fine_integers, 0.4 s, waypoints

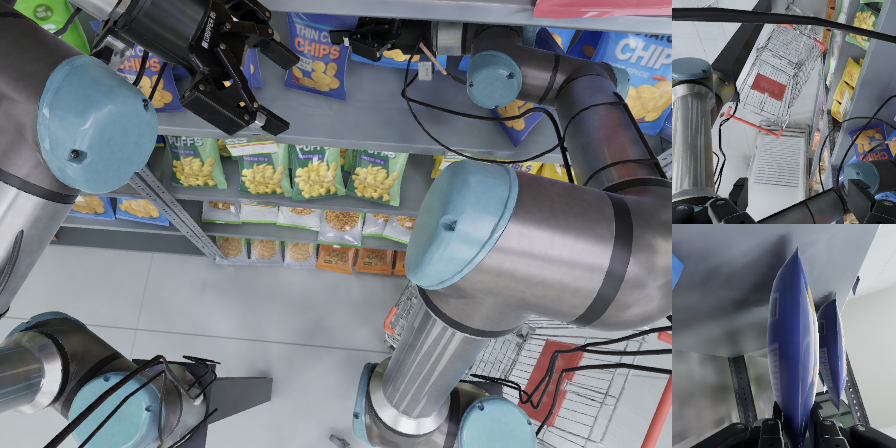R 650 -10 155, 12 97 -23, -95 19 27, 23. L 350 28 414, -10 -69 -71, 99 -3 -11, 81. Camera 75 -41 840, 31 2 -95, 6 -100 0
65049,-1007,15526,-10886,16519,11870,2300,34983,2752,41432,17930,18194,-8372,8099

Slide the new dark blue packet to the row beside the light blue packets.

64984,-1011,15224,-10990,16417,11938,3815,34979,2723,41405,17958,18195,-8385,8115
